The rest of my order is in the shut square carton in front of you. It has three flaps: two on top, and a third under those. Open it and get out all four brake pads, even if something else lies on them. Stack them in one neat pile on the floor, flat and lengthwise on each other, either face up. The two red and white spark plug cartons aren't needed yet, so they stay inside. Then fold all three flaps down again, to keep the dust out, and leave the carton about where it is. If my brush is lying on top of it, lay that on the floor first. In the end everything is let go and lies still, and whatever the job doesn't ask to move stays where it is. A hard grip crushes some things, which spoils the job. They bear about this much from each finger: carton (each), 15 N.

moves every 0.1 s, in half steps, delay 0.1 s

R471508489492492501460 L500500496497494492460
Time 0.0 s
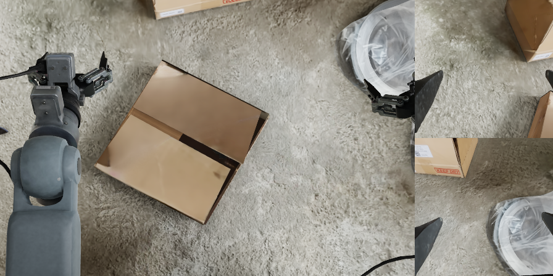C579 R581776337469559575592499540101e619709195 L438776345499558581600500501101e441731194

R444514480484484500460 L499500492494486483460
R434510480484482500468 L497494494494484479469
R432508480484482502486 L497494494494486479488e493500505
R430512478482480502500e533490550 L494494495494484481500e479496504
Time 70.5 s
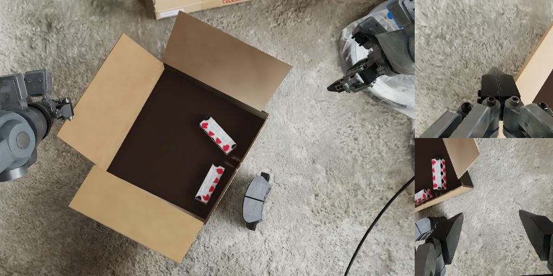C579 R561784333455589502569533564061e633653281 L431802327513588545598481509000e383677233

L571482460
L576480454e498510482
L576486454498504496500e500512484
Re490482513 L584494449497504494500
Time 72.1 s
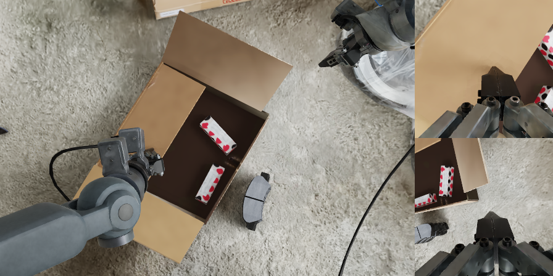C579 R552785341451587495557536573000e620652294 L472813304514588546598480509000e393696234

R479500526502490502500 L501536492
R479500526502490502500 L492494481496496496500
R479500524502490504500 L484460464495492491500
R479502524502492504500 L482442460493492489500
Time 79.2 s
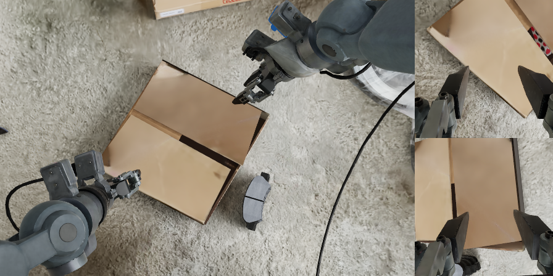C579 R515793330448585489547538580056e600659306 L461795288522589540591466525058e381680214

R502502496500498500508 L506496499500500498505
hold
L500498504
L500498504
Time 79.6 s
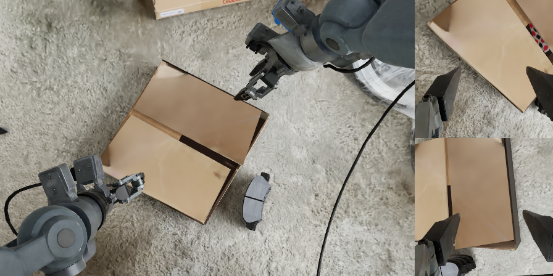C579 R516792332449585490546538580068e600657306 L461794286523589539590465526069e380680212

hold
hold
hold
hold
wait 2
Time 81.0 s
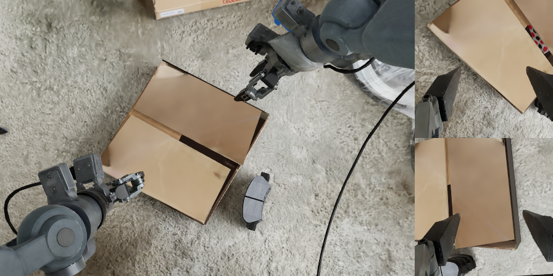C579 R516792331449585490546538580068e600658306 L461793287523589540590465526069e380680212

hold
hold
hold
hold
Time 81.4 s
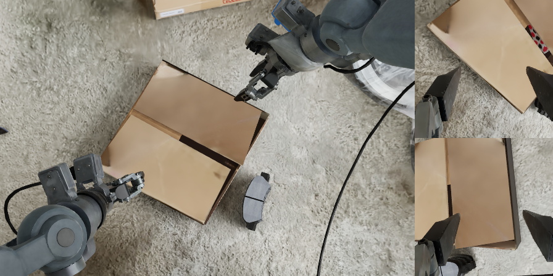C579 R516792331449585490546538580068e600658306 L461793287523589540590465526069e380680212

done
